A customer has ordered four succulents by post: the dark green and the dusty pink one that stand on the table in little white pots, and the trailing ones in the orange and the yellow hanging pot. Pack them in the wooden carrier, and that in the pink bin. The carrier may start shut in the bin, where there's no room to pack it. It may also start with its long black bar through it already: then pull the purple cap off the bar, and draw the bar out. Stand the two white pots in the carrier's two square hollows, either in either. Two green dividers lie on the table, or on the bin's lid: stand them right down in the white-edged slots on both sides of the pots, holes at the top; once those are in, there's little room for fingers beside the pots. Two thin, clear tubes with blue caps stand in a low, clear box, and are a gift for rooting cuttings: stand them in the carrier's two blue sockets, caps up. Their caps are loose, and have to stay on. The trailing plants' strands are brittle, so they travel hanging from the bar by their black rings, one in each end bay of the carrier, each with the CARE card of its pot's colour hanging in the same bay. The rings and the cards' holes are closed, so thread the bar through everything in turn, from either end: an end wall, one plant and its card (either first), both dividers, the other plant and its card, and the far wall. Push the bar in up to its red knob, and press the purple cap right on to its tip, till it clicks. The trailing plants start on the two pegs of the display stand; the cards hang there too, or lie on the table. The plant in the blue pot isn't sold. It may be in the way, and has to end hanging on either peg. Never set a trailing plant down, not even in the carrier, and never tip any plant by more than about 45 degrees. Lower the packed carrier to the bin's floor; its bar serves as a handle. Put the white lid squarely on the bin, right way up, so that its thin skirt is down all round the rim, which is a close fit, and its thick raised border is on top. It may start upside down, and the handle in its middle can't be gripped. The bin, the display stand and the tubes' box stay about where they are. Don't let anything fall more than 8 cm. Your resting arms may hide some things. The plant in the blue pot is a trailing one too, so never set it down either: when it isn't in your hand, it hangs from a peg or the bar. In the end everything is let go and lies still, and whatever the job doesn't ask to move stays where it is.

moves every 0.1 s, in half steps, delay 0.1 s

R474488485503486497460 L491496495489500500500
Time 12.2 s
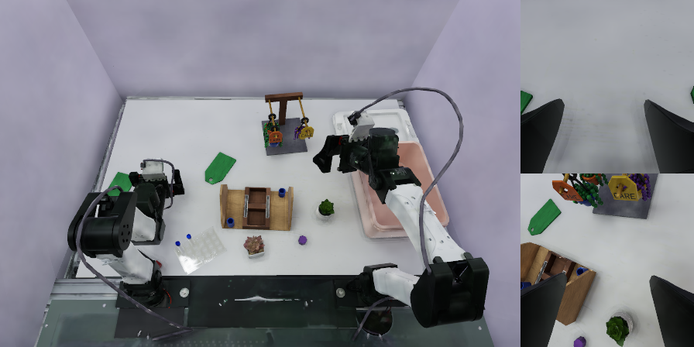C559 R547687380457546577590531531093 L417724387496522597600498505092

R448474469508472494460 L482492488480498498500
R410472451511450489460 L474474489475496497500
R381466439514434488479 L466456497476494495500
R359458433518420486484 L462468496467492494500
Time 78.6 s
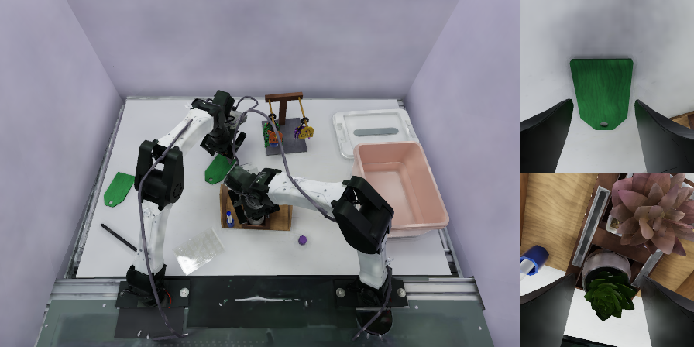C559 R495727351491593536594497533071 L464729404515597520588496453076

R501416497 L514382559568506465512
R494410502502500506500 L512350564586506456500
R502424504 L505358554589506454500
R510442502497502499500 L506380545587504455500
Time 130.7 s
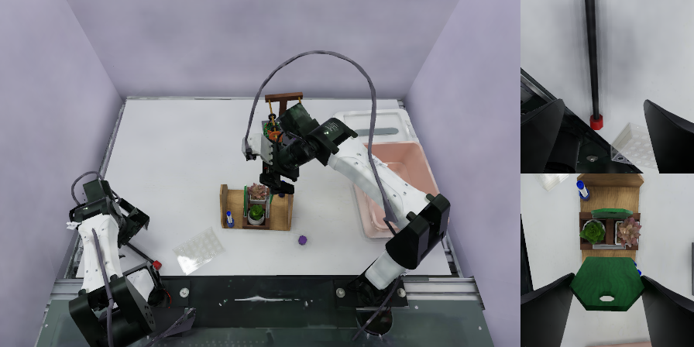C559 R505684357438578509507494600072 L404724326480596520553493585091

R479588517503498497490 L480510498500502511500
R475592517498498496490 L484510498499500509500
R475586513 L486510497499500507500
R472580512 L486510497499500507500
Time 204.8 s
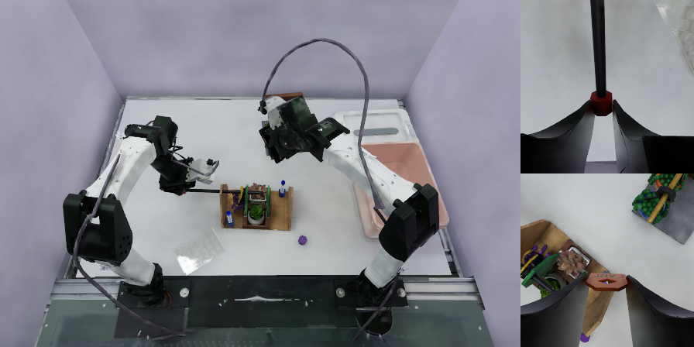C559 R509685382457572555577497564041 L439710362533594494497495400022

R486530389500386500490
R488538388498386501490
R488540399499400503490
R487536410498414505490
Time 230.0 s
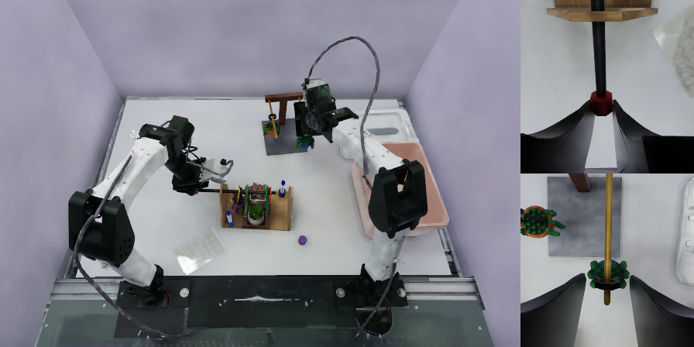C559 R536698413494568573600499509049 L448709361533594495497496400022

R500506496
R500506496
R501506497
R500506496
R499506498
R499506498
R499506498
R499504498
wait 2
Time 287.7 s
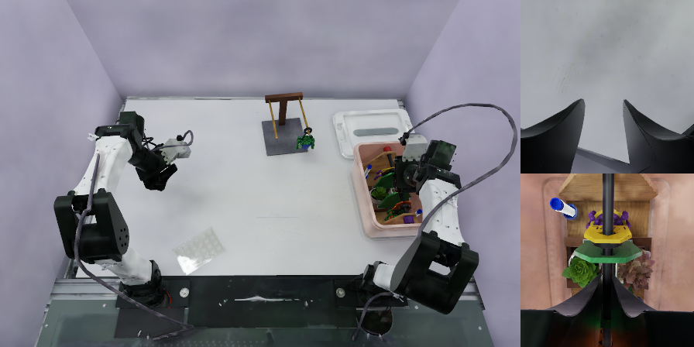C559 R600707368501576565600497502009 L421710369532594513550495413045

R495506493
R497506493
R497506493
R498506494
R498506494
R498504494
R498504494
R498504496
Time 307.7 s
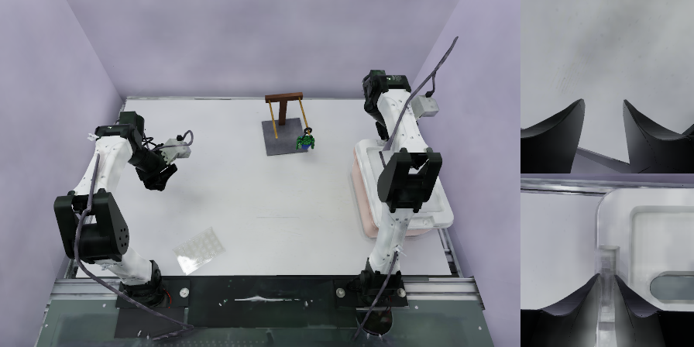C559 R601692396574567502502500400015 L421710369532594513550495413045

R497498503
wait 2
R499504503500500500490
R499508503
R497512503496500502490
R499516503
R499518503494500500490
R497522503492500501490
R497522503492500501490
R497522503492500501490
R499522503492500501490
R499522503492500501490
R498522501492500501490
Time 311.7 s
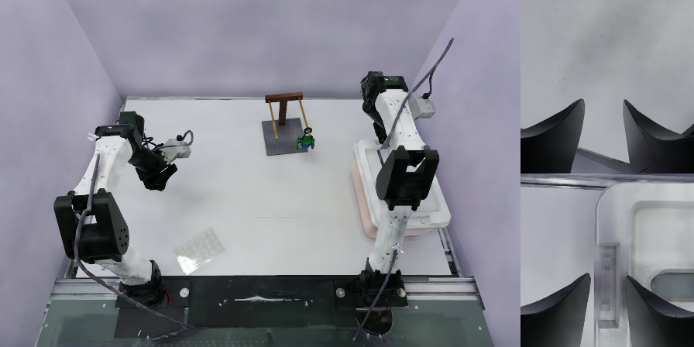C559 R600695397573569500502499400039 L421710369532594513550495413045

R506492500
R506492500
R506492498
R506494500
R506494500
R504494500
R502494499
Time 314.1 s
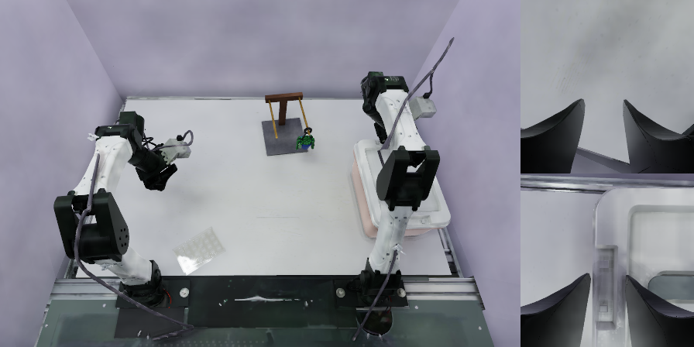C559 R600695397574567500502499400039 L421710369532594513550495413045

hold
R494490496497498499500
R487480495496498500500
R484468498
R480458504502498499500
R467456499503490492500
R456462488504484483500
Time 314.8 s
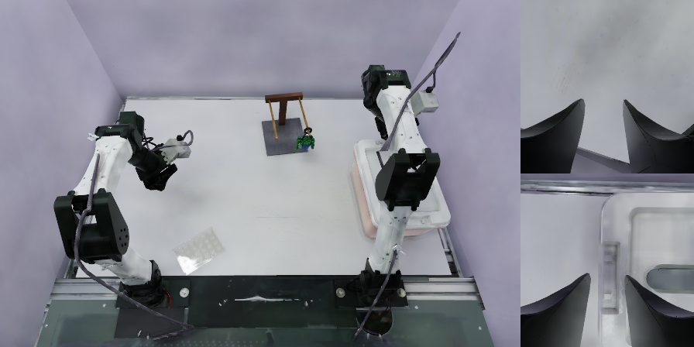C559 R599688398574567504502503400039 L421710369532594513550495413045

R439466478503474475500
R428458472507468471500
R433456474510470472500
R440464480509472475500
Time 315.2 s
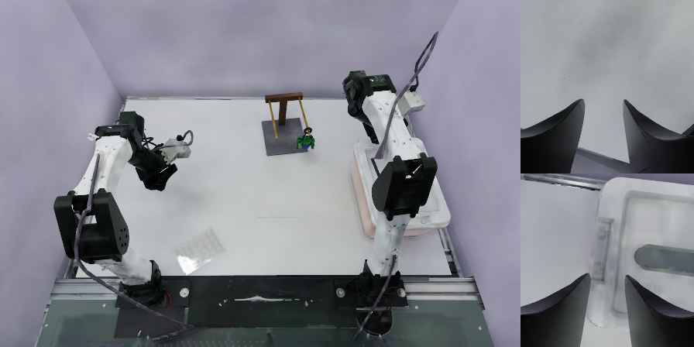C559 R589683393579559514516502401039 L421710369532594513550495413045

R453484487501478476500
R459502491495480478500
R471504499495486483500
R479502502496488486500
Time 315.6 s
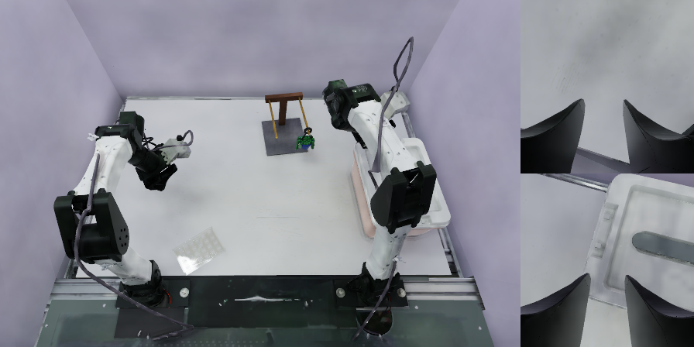C559 R580681389583550526529501404039 L421710369532594513550495413045

R489494505498494490500
R497496503499496492500
R498498501498496494500
R497500503
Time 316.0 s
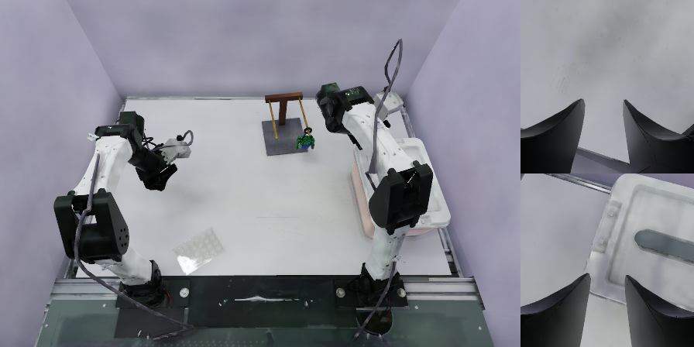C559 R579680390584547527531501405039 L421710369532594513550495413045

R496502502
hold
hold
hold
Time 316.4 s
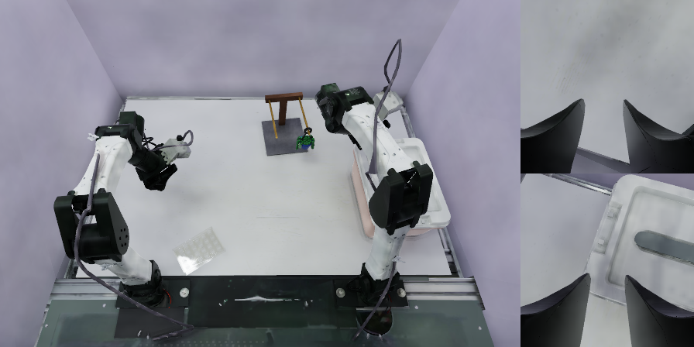C559 R579680390584547528531501405039 L421710369532594513550495413045

hold
hold
hold
hold
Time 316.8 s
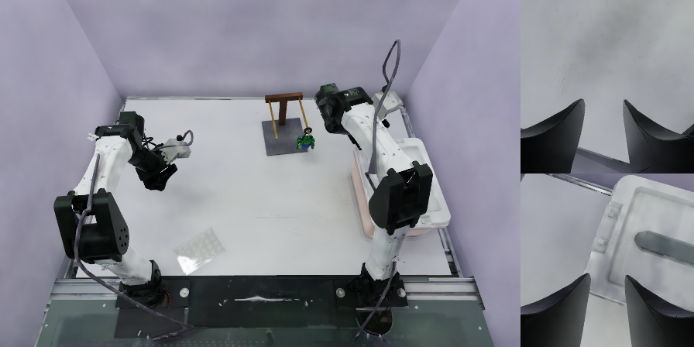C559 R579680390584546528532500405039 L421710369532594513550495413045

hold
hold
hold
hold
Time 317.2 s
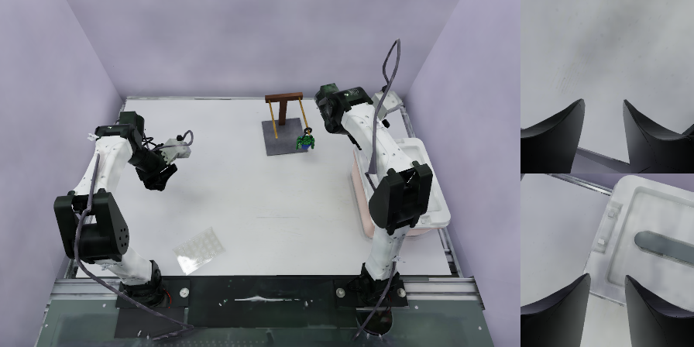C559 R579680390584546528532500405039 L421710369532594513550495413045

hold
hold
hold
hold
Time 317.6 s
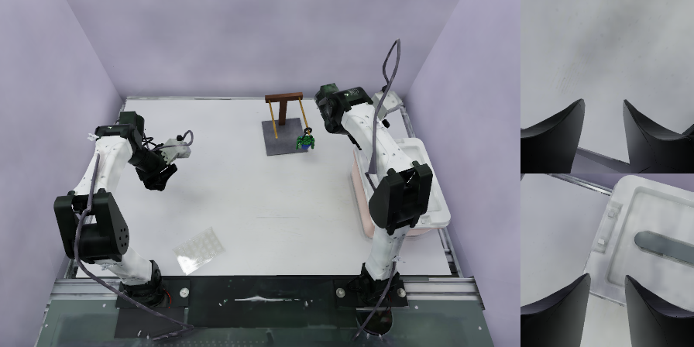C559 R579680390584546528532500405039 L421710369532594513550495413045

hold
hold
hold
hold
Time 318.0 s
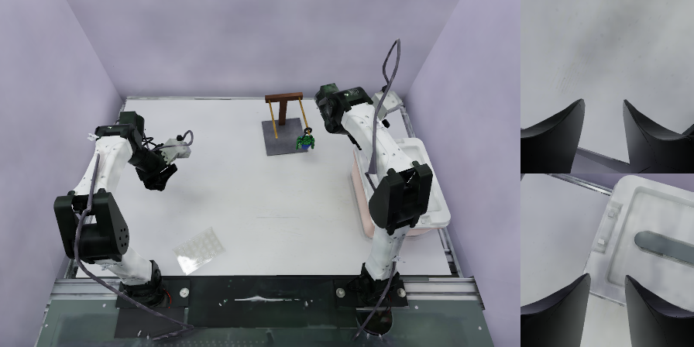C559 R579680390584546528532500405039 L421710369532594513550495413045

done
